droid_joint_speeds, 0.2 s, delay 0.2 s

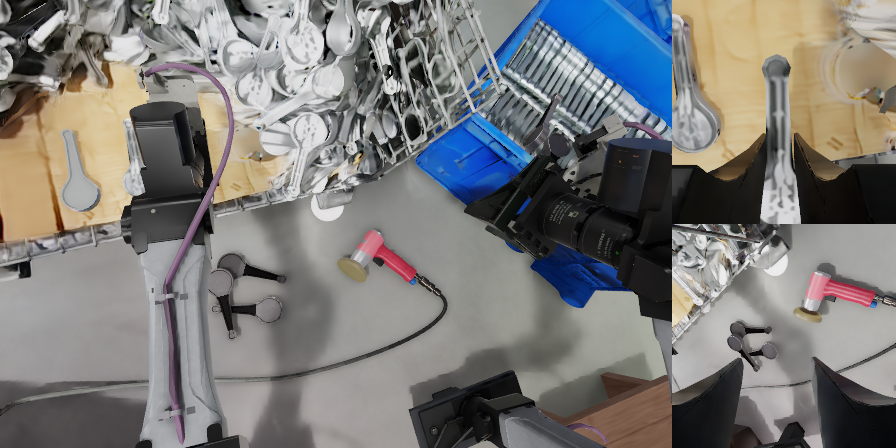R joints -7 86 94 -67 -7 40, 338 -215 369, 52 6 -85, -59 -70 -41, 50. L joints -6 124 105 -29 1 1, 554 157 223, 67 -9 -74, -13 -99 1, 20. Camera 315 114 873, 12 -23 -97, -28 -94 19

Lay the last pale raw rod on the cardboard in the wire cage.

[0.52, 0.04, -0.28, 0.28, 0.37, 0.26, 0.13, 0.04, 0.51, 0.70, -0.18, -0.06, -0.07, 1.00]
